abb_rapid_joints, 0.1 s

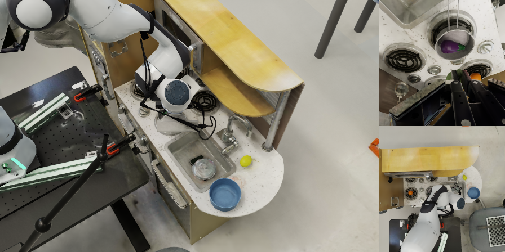R joints 5 36 -21 -120 70 136 -133, 551 -71 239, 18 46 -87, -88 47 6, 11. Camera 191 -794 1363, 28 46 -84, 86 -51 0
MoveAbsJ [4.8,36.2,-20.5,-120.3,70.3,136.2,-133.4], vmax, fine, tool0;
g_MoveTo 10.5;

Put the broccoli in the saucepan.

MoveAbsJ [6.7,41.5,-20.6,-116.7,64.3,134.1,-132.4], vmax, fine, tool0;
g_MoveTo 0.0;
